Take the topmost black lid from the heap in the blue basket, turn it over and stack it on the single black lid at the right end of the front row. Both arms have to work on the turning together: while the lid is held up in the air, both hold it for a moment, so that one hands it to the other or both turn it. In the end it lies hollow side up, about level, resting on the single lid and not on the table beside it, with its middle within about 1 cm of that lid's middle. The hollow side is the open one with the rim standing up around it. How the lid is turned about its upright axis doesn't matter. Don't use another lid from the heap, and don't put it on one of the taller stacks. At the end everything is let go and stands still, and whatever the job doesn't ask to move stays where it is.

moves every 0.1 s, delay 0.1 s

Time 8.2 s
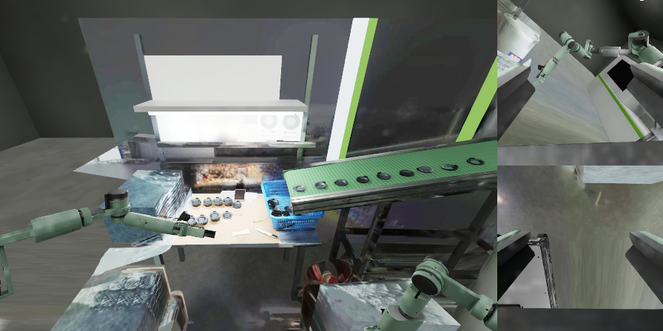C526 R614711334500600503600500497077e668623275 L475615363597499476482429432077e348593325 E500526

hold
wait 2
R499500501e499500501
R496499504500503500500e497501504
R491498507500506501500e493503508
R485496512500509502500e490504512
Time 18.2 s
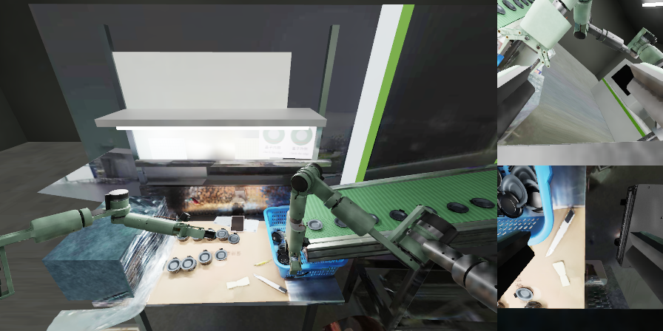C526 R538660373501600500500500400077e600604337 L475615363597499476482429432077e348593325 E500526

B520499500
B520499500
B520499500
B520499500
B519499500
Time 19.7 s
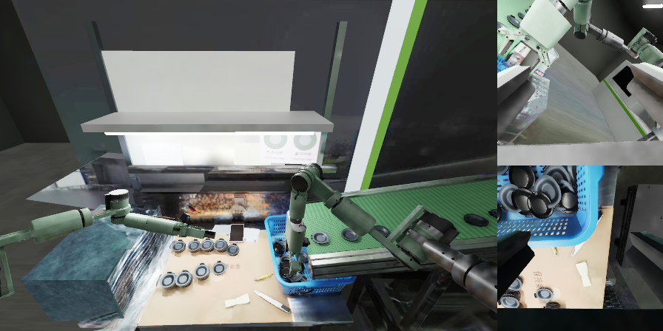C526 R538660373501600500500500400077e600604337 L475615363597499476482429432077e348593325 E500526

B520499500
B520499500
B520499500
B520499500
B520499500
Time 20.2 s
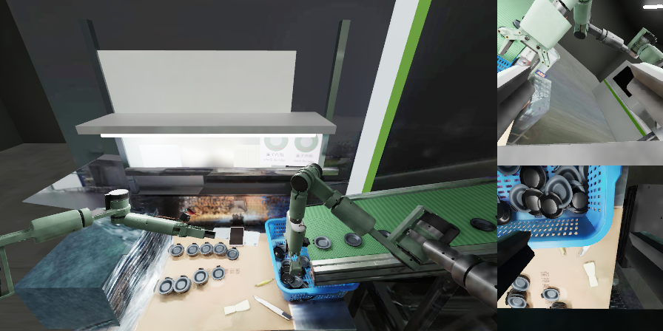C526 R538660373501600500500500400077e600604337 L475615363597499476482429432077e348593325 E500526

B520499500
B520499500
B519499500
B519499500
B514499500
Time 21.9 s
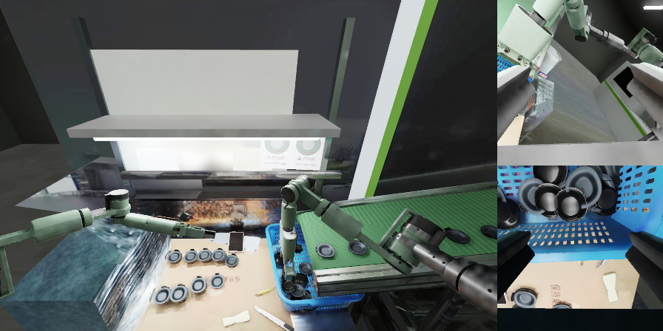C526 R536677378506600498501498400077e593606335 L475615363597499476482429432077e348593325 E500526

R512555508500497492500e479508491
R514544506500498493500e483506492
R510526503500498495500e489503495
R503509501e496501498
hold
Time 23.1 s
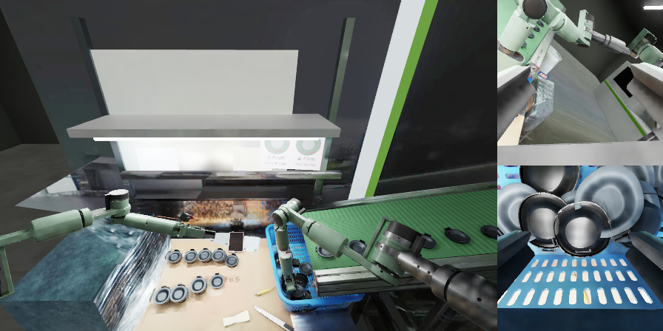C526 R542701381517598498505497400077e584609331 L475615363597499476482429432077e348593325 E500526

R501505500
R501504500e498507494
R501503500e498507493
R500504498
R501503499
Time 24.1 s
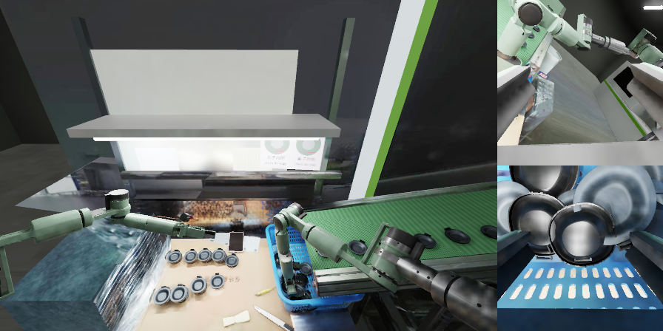C526 R543705382518598498506497400077e582612328 L475615363597499476482429432077e348593325 E500526

R499503499
R500502500
R501502500
R501502500
R500502500
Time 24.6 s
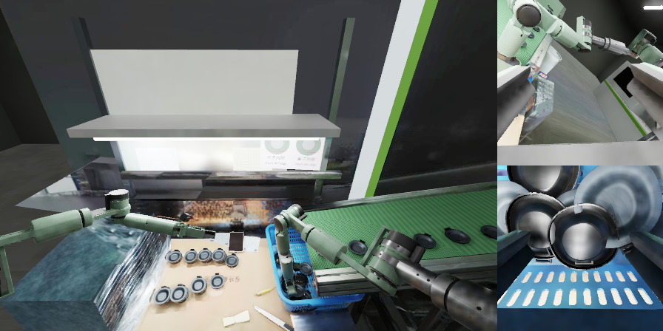C526 R543706382518598498505497400077e581613327 L475615363597499476482429432077e348593325 E500526

R500501500e499504495
R500501499e499505495
R500502499
R500501499500500501495
R500500500500500501495
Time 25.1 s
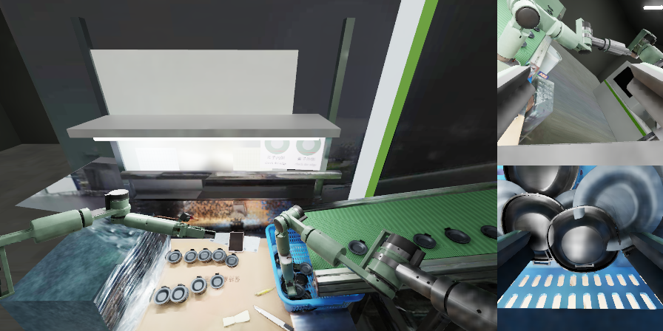C526 R543707381518598498506497400077e580614326 L475615363597499476482429432077e348593325 E500526

R500500500500500500495
R500499500500500500490
R500499500500500500490
R501500500500500500490
R500500501501500500490
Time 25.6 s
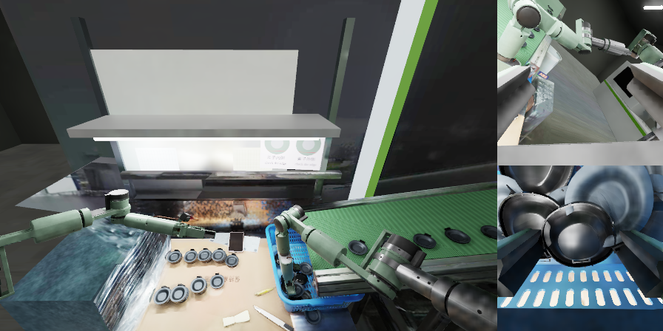C526 R543707381517599498506497400065e580614326 L475615363597499476482429432077e348593325 E500526

R500500500500500500490
R500500500500500500490
R500500501500500500490
R501500501500500500495
R501500500501500500495
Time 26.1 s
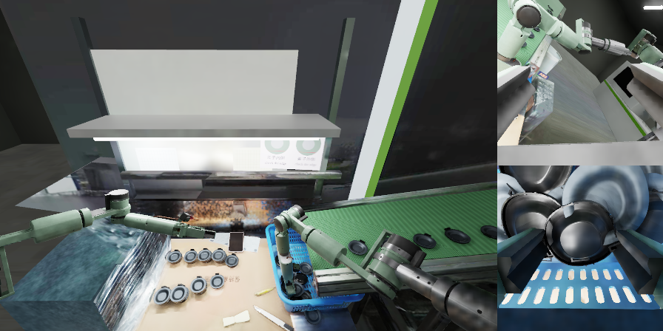C526 R543707381517599498506497400059e580614326 L475615363597499476482429432077e348593325 E500526

R501501500501500500495
R501501500500500500505
hold
hold
hold
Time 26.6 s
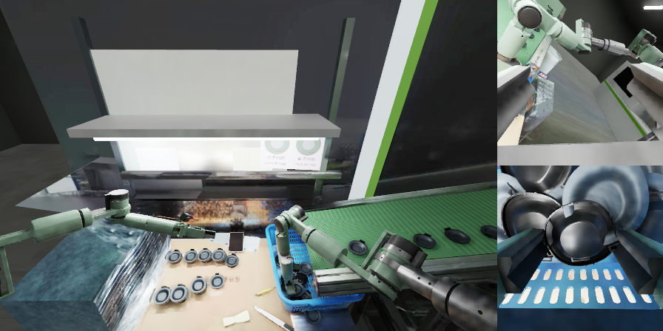C526 R542707381516599498506497400059e581614326 L475615363597499476482429432077e348593325 E500526

R499493501e497497501
R495474503500499498500e494492504
R492451504500498497500e489485508
R489430505500498497500e487480510
R492420503500499497500e486477511
R495417501501500497500e487477510
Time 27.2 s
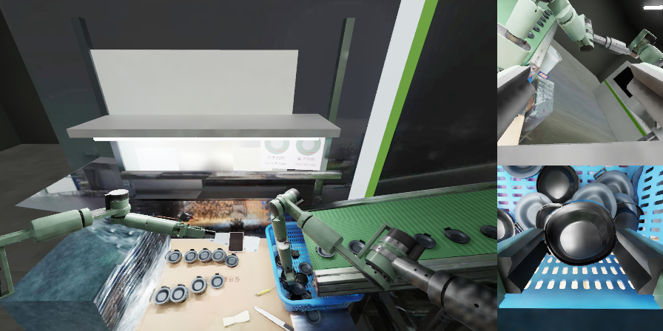C526 R541685382522598498508496400059e577608329 L475615363597499476482429432077e348593325 E500526

R499425498501501497500e488479509
R500439495501502498500e490482507
R501462496e494489504
R500485498e498496501
R500497500
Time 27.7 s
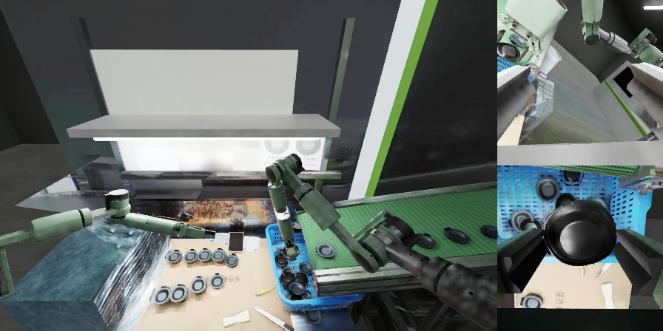C526 R540655381525597499506498400059e572600332 L475615363597499476482429432077e348593325 E500526

hold
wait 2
R494504496499498503500e500503498
R475514487497492509500e499512492
R451525474494484518500e498523483
R428528461492478528500e497534473
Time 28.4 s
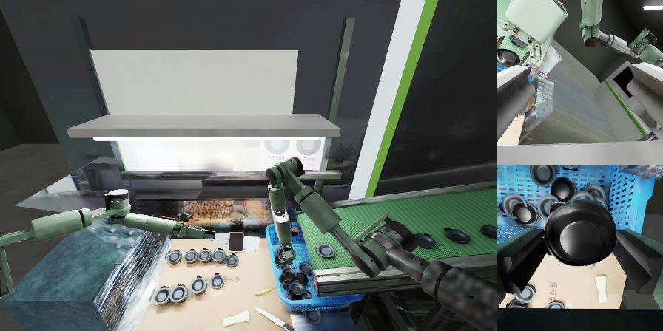C526 R533658377516599498515495401059e572604329 L475615363597499476482429432077e348593325 E500526

R413523449492476537500e498542464
R405508442495477543500e499546455
R407486444498480548500e499546448
R417464453502486551500e498544442
R438444469506494552500e499540437
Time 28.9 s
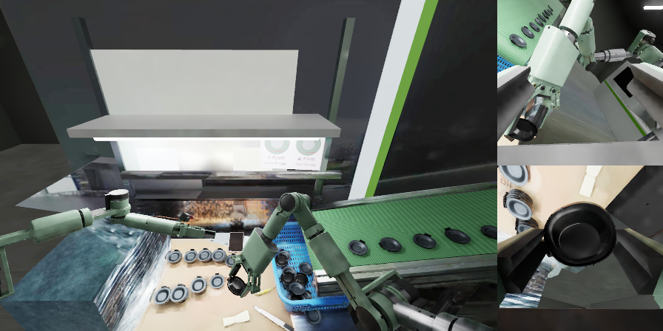C526 R486660352447583485552518417059e571625308 L475615363597499476482429432077e348593325 E500526

R464433487509502549500e499534435
R491430505511510544500e499527436
R514436518512516537500e499521440
R532447524511518529500e500514447
R540460524509518522500e499509456
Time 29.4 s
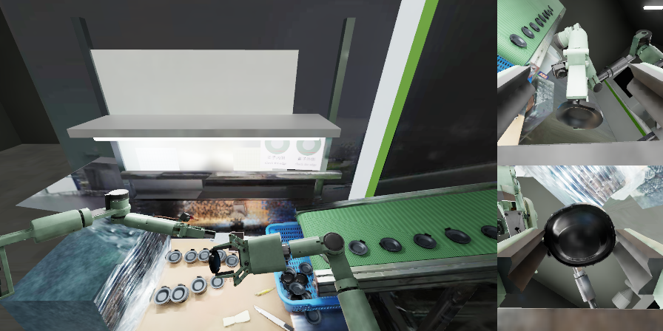C526 R477626352402520506509565425059e570640278 L475615363597499476482429432077e348593325 E500526

R537472520506515515500e499505467
R524486511503509508500e499502480
R509495504501504503500e500500492
R501499501
hold
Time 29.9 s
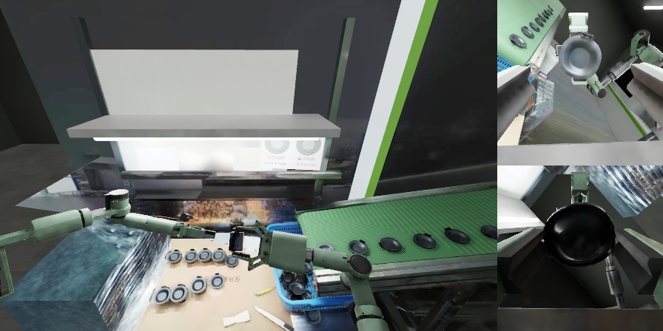C526 R490616359403500525483571431059e570642265 L475615363597499476482429432077e349594325 E500526

hold
hold
L504498499501501499500e504503501
L514495497502504497500e518516502
L525493494501506495500e534531502
L531496492500507493500e545540499
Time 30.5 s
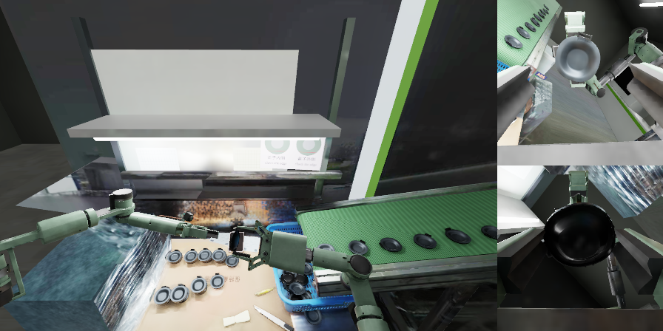C526 R490616359403500525482571431059e570642265 L479615362596497472478431431077e354598326 E500526

L530501491498506493500e549541496
L526505490496505495500e543534493
L517506493496503497500e529522494
L507502497e512509497
hold
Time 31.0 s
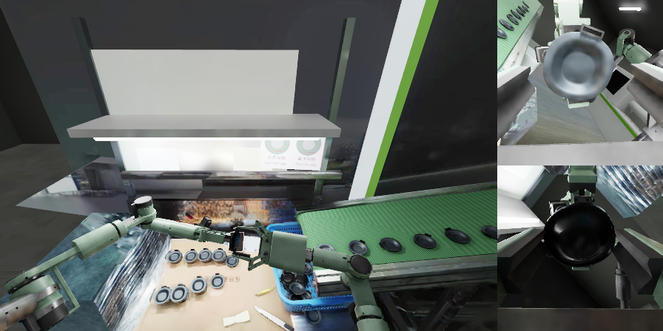C526 R490616359403500525482571431059e570642265 L491616358592487464466430437077e373614324 E500526

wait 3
L501499500
L502499500
L503499499
L503499499501500501500
L503499500
L503499500
L502499500
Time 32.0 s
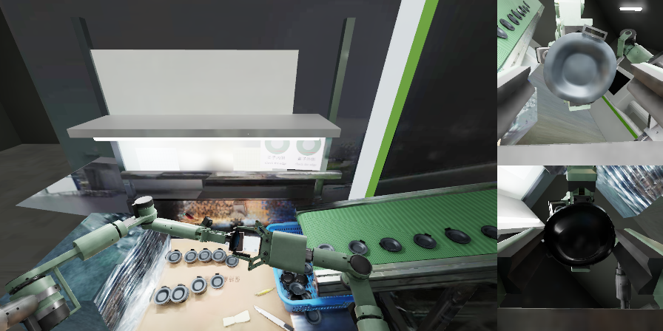C526 R490616359403500525482570431059e570642265 L492615358593488464467430437077e374614324 E500526

L502499500
L503499500
L503499499500500501500
L503499499
L503499500
L502498500
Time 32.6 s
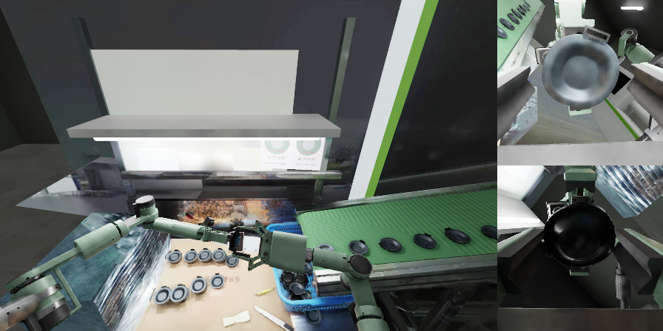C526 R490616359403500525482570431059e570642265 L494615358593489464467430436077e374614324 E500526

hold
hold
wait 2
L500500500500500501495
L500500500500500501495
L500499500501500500495
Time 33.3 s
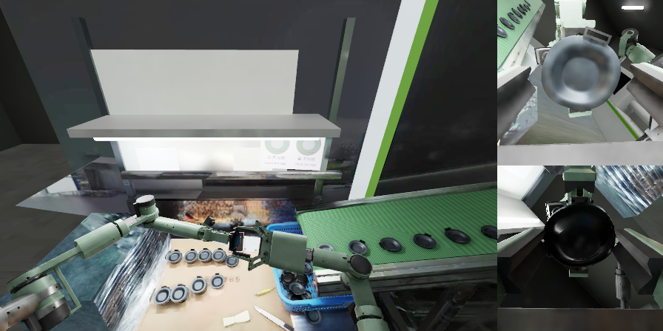C526 R490616359403500525482570431059e570642265 L494615358593489464468430437075e374614324 E500526

L500500500500500500490
L500500500500500500490
L500499500500500500490
L500499500500500500490
L500500500500500500490
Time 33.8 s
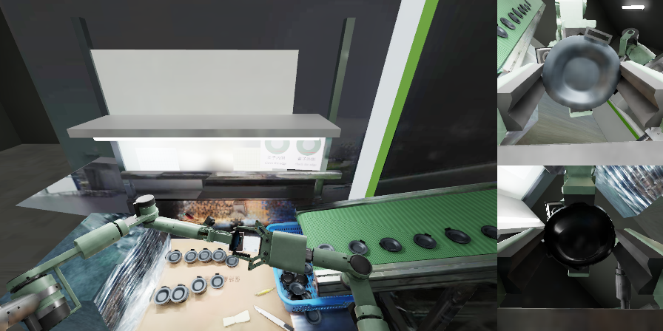C526 R490616359403500525482570431059e570642265 L494615358593490464468430436060e374614324 E500526

L500500500500500500490
L500499500500500500495
L500499500500500500495
L500500500500500500495
L500500500500500500505
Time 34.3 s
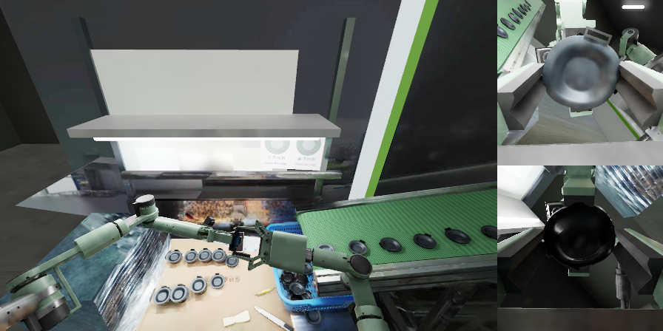C526 R490616359403500525482570431059e570642265 L494615358593490464468430436059e374614324 E500526

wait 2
R500499500500500500517
R500499500500500500517
R500499500500500500514
R500500500500500500505
hold
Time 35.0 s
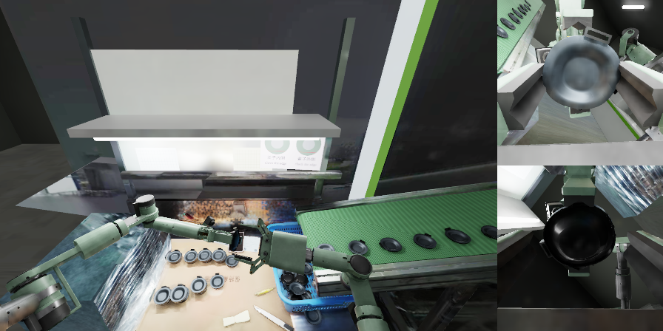C526 R490616359403500525482570431075e572643264 L494615358593490464468430436059e374614324 E500526

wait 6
R518501495e515505495
R553502479500502500500e547516480
R573502461500501500500e571519466
R556502459500499499500e560512469
R524502479e528504485
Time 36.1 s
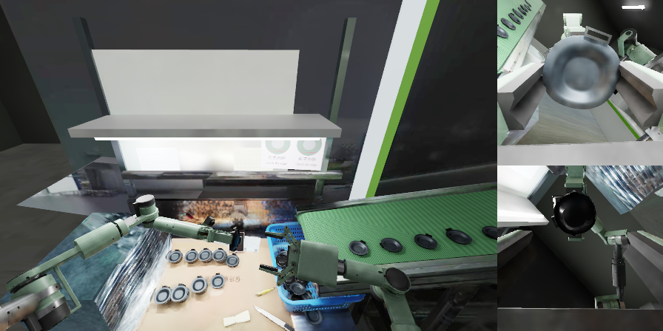C526 R508615351404499526481570432075e586648257 L494615358593490464468430436059e374614324 E500526

R505501495
hold
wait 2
L502505498501500502500e501499501
L508521493504502507500e504496504
L513542487509506513500e511492509
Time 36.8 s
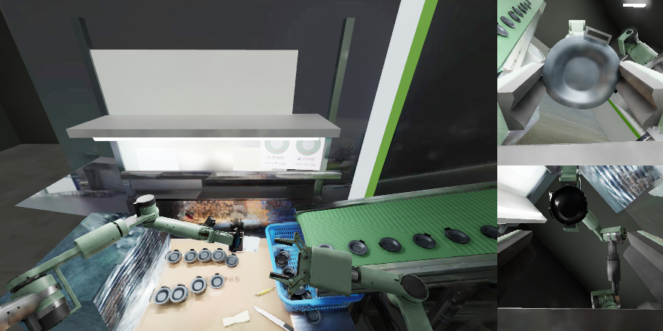C526 R514616345403500526482571432075e593649253 L495617357593493464469430435059e375613325 E500526

L514561484514509519500e516488514
L509575484518511523500e519485516
L499585488522513526500e521482517
L486590498525515529500e523479518
L473588512528516530500e525477518
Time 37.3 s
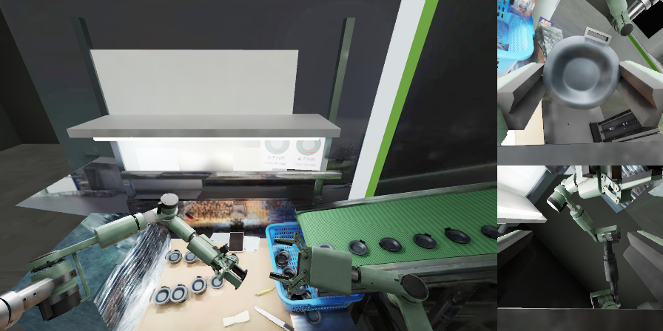C526 R514616345403500526482571432075e593649253 L498650349581535453480441422059e382607331 E500526

L461578527530517530500e526476517
L453565541531518530500e526476515
L450547553530518528500e526476513
L451530560528517525500e523478511
L456514560525515522500e520480509
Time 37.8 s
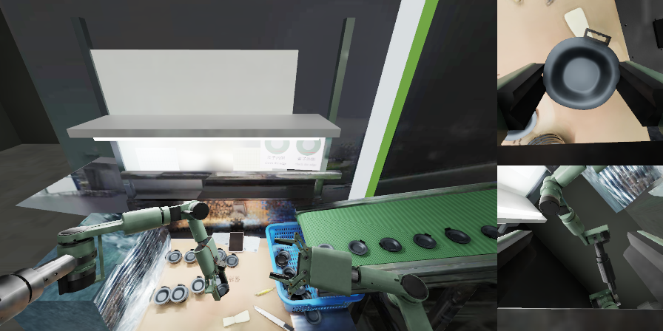C526 R514616345403500526482571431075e593649253 L474691368527593474473481406059e396595340 E500526

L464503554521513518500e517483507
L475497543515510513500e513487505
L486496526509506508500e509492503
L495498510504502503500e503497501
L499499502
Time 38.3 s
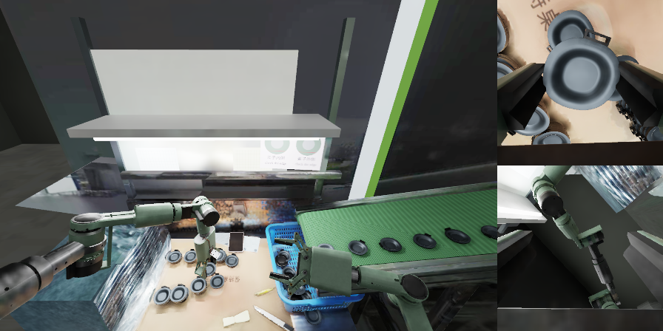C526 R514616345403500526482571431075e593649253 L460693390501600499459499409059e403588343 E500526

hold
hold
hold
L502505500
L504510500
L504512499
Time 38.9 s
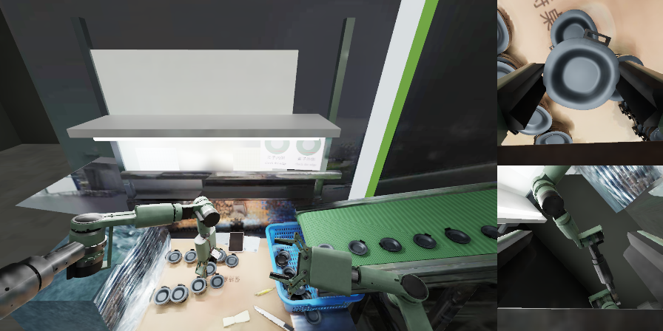C526 R514616345403500526482571431075e593649253 L461694390500600500459500409059e403589342 E500526

L504510499
L503509499
L503509499
L503508499
L503507499
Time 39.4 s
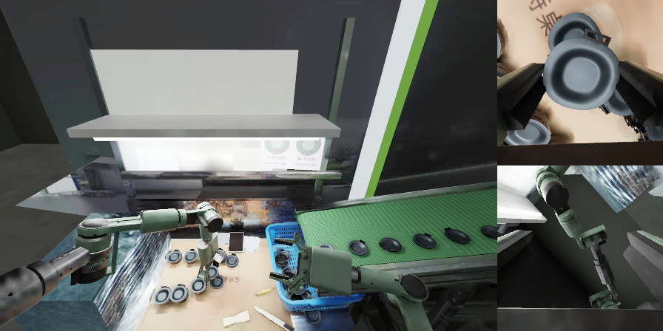C526 R514616345403500526482571431075e593649253 L462699390500600500459500409059e407591341 E500526

L502506500
L502505500
L502504500
L502504499
L501504499
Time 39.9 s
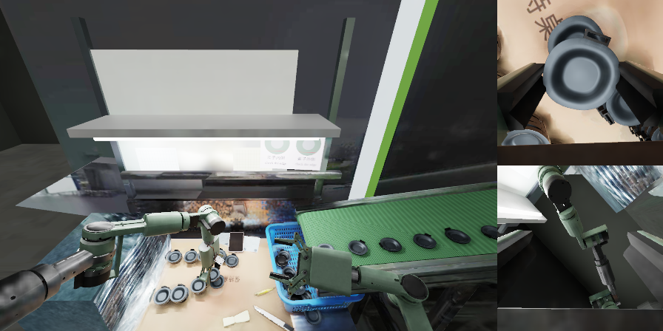C526 R514616345403500526482571431075e593649253 L464702390500600500459500409059e410593340 E500526

L501504500
L501503500
L502503499
L501503499
L501502500
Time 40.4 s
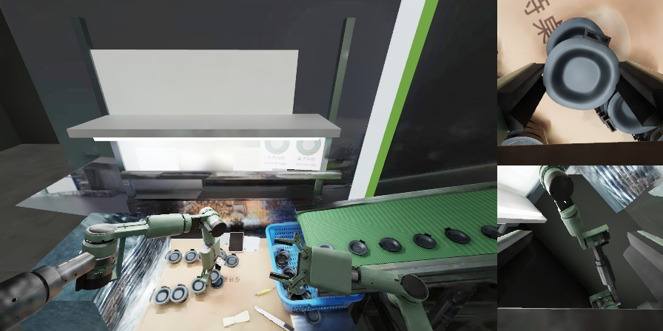C526 R514616345403500526482571431075e593649253 L464704390500600500459500409059e411594339 E500526

L501502500
L501502500
L501502500
L500502499
L500502499
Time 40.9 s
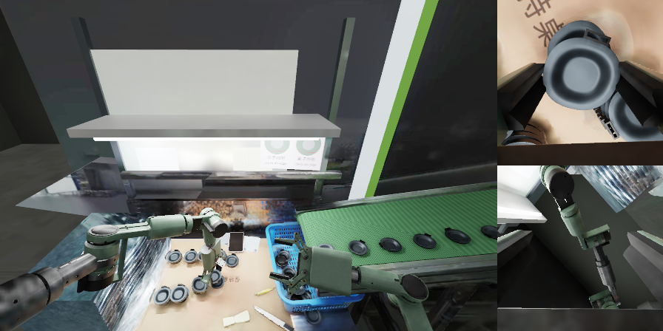C526 R514616345403500526482571431075e593649253 L465705390501600500459500409059e413594339 E500526

L501503499
L501503500
L500502500
L500503499
L500503499
